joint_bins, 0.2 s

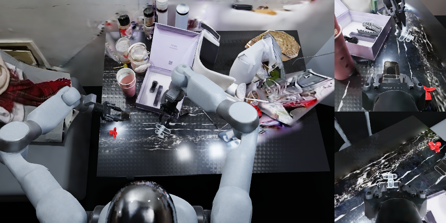R joints 10 74 -75 54 24 27 -78, 462 -38 55, -42 29 -86, 55 84 1, 30. L joints -4 -43 83 -61 -51 -15 53, 512 169 22, 0 -71 -70, -100 1 -1, 46. Camera 3 -36 1371, 37 -2 -93, 0 -100 2

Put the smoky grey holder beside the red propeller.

131 132 120 125 132 134 130 75 129 127 128 130 128 127 128 18
